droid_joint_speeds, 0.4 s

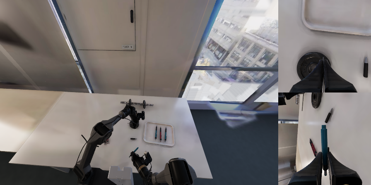R joints 98 100 -25 74 -54 63, 133 8 81, 71 51 -48, -32 -37 -87, 9. L joints -34 127 -104 -15 61 62, 385 -5 75, 4 -24 -97, -100 -3 -3, 1. Camera -100 -42 952, 71 4 -71, 6 -100 1

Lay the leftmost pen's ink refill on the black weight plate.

[0.00, 0.00, 0.00, 0.00, 0.00, 0.00, 1.00, 0.04, 0.04, -0.04, 0.04, -0.05, 0.33, 1.00]
